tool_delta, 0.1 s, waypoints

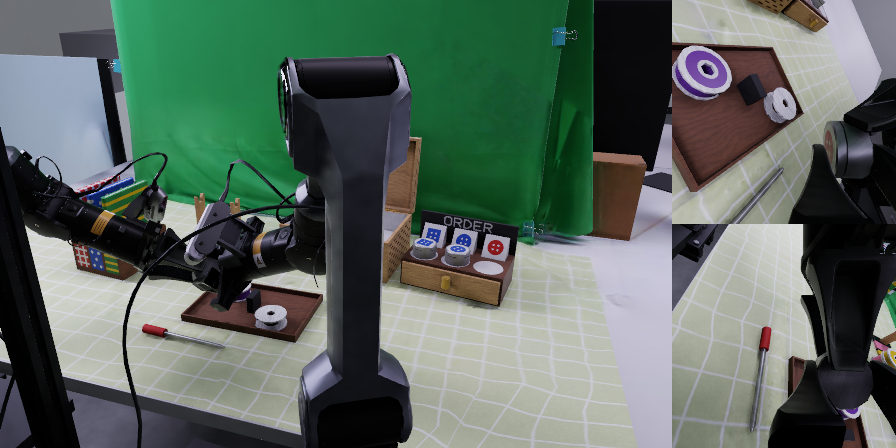R -188 371 699, -73 45 51, 26 -51 82, 42. L -210 373 707, 90 44 -1, 35 -73 -58, 36. Camera 490, 0 39 92, 100 0 0

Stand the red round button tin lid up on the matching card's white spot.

R500500500499500500458 L501500500501501500472
